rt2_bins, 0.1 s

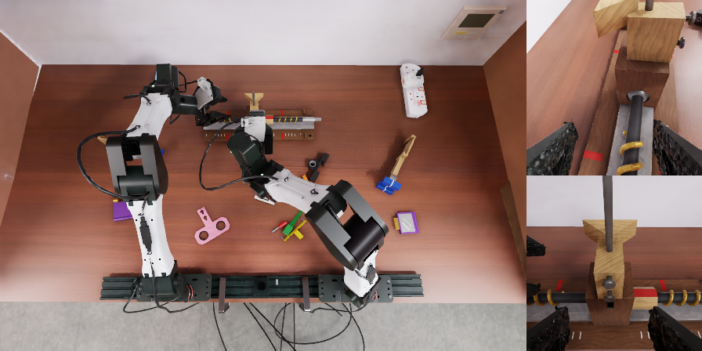R 446 32 135, 92 1 -39, 1 -100 1, 49. L 523 125 100, 20 -86 -48, -98 -19 -7, 51. Camera 38 5 903, 31 0 -95, 0 -100 0

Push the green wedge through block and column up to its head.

0 129 126 129 127 129 128 112 127 126 130 128 129 128 104
